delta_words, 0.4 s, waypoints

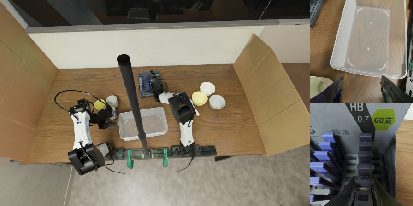R 1 920 667, -11 56 82, 99 -1 13, 18. L -251 826 331, 63 75 21, 32 0 -95, 50. Camera 1007, 0 88 48, 100 0 0

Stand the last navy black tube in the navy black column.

R left 6 up 2 away 8 tipaway 1 tipleft 1 close 14 L right 0 open 1
